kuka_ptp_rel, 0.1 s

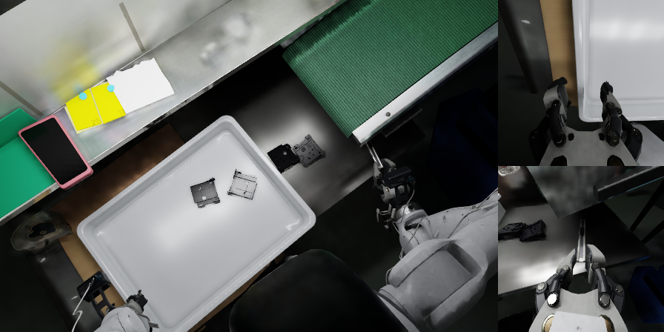R joints -101 -14 24 -97 10 21 -77, 231 -474 57, 94 -24 -23, -25 -97 -1, 16. L joints 87 -37 -71 -125 43 41 -77, 315 296 115, 26 1 -97, 6 -100 0, 58. Camera 204 3 1305, 19 -13 -97, -58 -81 0

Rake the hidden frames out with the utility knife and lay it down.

R: PTP_REL {A1 -3.66, A2 -1.65, A3 4.95, A4 3.67, A5 0.47, A6 -2.09, A7 0.42}
R: GRIP(0.0)
L: GRIP(59.5)
